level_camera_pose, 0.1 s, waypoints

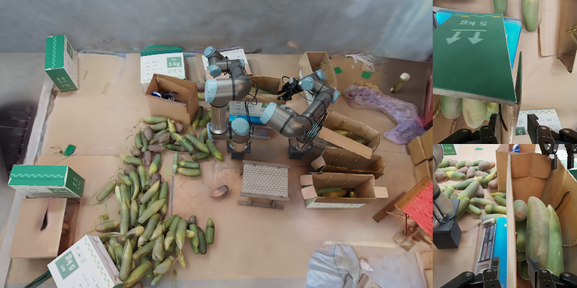R 419 1671 1209, -68 73 5, 7 0 100, 41. L 153 1670 1374, 65 76 1, -1 0 100, 42. Camera 2039, 0 89 45, 100 0 0
R605918552432573505507500600041 L538917593565576501499500600042

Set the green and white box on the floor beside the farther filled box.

R604921552432573504506500600036 L539921593564577501498500600038
